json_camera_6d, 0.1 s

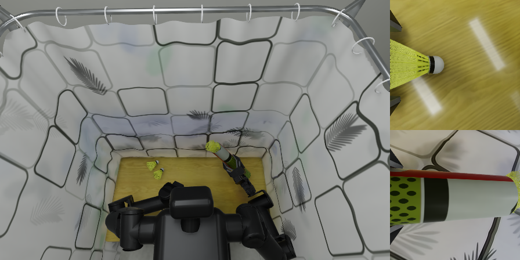R 203 174 1323, -50 -77 41, 77 -61 -21, 66. L -20 445 1377, 30 57 76, -49 78 -39, 80. Camera 1436, -1 -52 -85
{"right": {"position": [0.203, 0.174, 1.323], "rotation": [-0.405, -0.211, -0.889, 0.768, -0.607, -0.206], "gripper": 0.066}, "left": {"position": [-0.020, 0.445, 1.377], "rotation": [0.815, 0.260, -0.518, -0.494, 0.779, -0.387], "gripper": 0.080}}

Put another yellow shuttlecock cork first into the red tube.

{"right": {"position": [0.203, 0.174, 1.323], "rotation": [-0.405, -0.211, -0.890, 0.768, -0.607, -0.206], "gripper": 0.024}, "left": {"position": [-0.020, 0.448, 1.380], "rotation": [0.819, 0.254, -0.514, -0.487, 0.781, -0.390], "gripper": 0.039}}
